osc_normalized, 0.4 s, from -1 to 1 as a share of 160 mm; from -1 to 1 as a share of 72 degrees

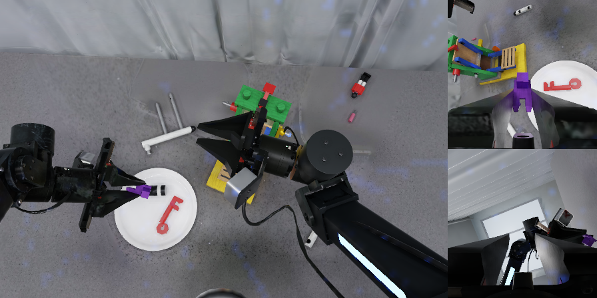R 417 27 281, 31 95 1, -36 13 -93, 34. L 355 158 172, 7 -75 -66, -77 38 -52, 22. Camera 235 0 768, 31 -1 -95, -2 -100 0

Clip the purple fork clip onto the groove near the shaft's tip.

[-0.215, 0.262, -0.284, 0.002, -0.252, 0.181, 0.15, 0.043, -0.018, 0.184, -0.081, 0.259, 0.194, 1.00]
